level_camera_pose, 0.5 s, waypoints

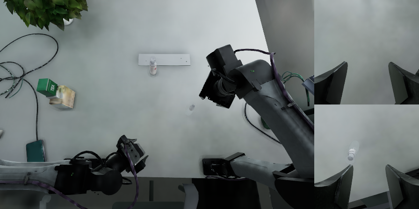R 212 545 204, 14 94 30, 89 1 -45, 56. L -64 603 21, 69 47 55, 61 2 -79, 72. Camera 729, 0 95 32, 100 0 0
R553636301514594530589501455056 L484651255569547555561502421072

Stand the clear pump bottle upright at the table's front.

R544642300517594528587499450056 L504660254581531551553500415072
